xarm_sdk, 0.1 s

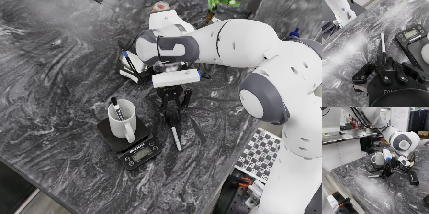R 413 -93 17, -35 41 -84, 76 65 0, 40. Camera 60 600 1186, 28 -50 -82, -87 -50 0
arm.set_servo_cartesian([413.4, -93.0, 17.1, 179.8, -33.0, 130.8])
arm.set_gripper_position(389)

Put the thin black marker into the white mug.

arm.set_servo_cartesian([413.7, -93.4, 16.4, 179.8, -33.1, 130.9])
arm.set_gripper_position(348)
